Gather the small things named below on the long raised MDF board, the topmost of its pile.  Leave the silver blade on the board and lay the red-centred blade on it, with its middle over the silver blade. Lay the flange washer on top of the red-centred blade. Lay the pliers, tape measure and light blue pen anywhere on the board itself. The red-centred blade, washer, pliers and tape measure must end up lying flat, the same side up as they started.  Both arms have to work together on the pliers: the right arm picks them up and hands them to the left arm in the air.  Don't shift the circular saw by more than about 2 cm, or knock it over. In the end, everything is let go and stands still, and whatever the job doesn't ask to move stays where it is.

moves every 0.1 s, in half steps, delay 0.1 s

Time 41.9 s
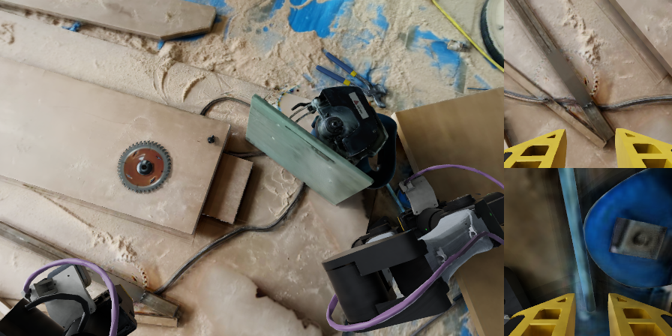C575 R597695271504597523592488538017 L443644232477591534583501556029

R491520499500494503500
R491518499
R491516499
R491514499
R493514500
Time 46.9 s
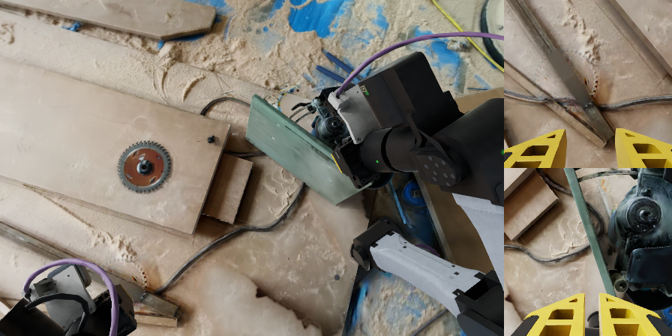C575 R538629289478594524583505556005 L443644232477591534583501556029

R355500549513510495500
R350512548515508496500
R350530545518506498500
R345542549520500500500
R342554552522496503500
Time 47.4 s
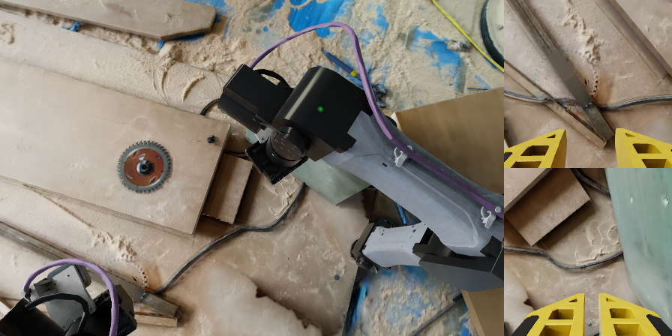C575 R511640289495599511580498560005 L443644232477591534583501556029

R340560556524490507500
R343570562522492513500
R342574567519494518500
R349574577513500524500
R355572579506504526500
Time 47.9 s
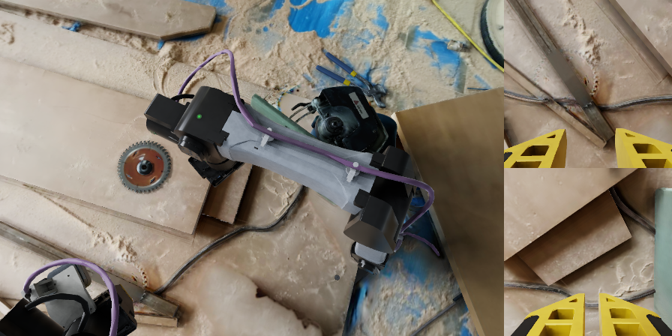C575 R489661293505600506575493565005 L443644232477591534583501556029

R384562567507504527500
R411554557510504527500
R438538549516504526500
R450534543518502523500
R457532540518502520500
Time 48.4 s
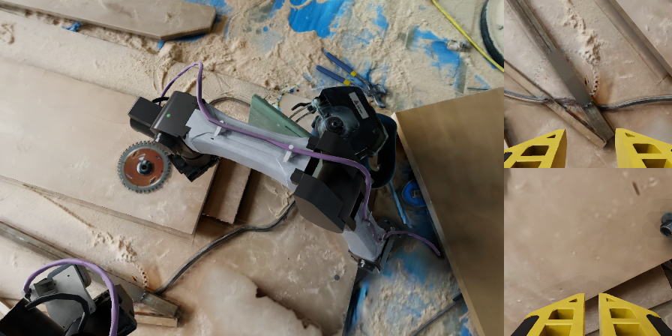C575 R477677297502600501576498565005 L443644232477591534583501556029

R457522540518502520500
R457510540518502520500
R459502540517502517500
R462496539517502517500
R465496539517502514500
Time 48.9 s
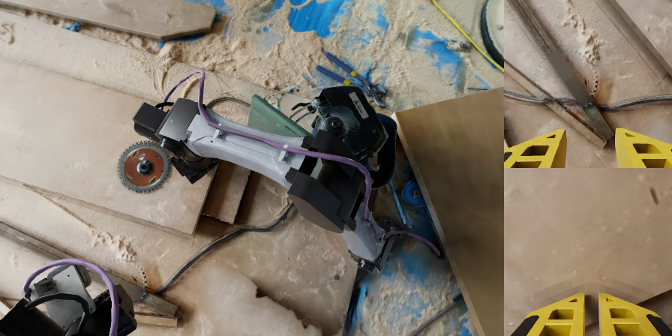C575 R476681297500600501576500565005 L443644232477591534583501556029

R465496539517502514500
R465496539517502514500
R467496536515502513500
R472494532513502512500
R474494530515502510514
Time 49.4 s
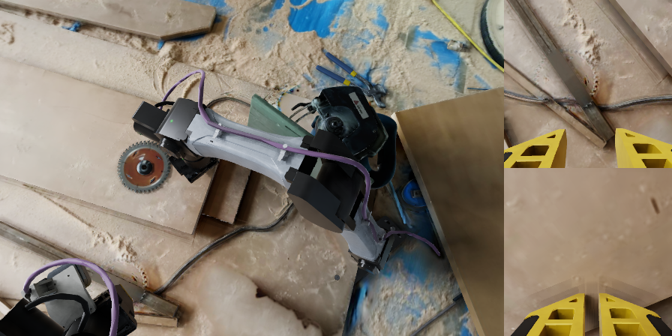C575 R475681298498600502576500565005 L443644232477591534583501556029

R478492524511500508514
R487494515508500506507
R497494505
R500494500
R503494495
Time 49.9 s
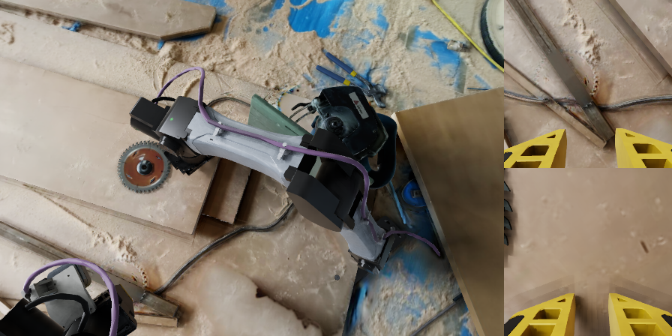C575 R471681302493599508577500564018 L443644232477591534583501556029

R505496493
R505496493
R503494495
R502494494
R501496496
R502496497
R502496497
R502496497
R501496496
R502496497
R502496497
R504496498
R502496497
R501496498
R501496498
R500496500
R500496500
R500496500
R498476499
R498458499
